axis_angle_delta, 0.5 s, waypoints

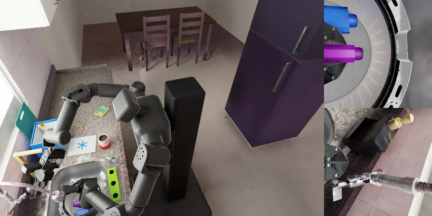R 630 114 150, 60 44 -67, 60 -80 1, 0. L 471 87 -127, 42 -1 -91, -2 -100 0, 33. Camera 96 690 1164, -19 -70 -69, -96 26 0

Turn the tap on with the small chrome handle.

right position: 0.5 -1.4 -1.6; rotation: -0.44 0.59 -0.67 1.6
left position: 0.0 0.0 0.0; gripper: 0.0
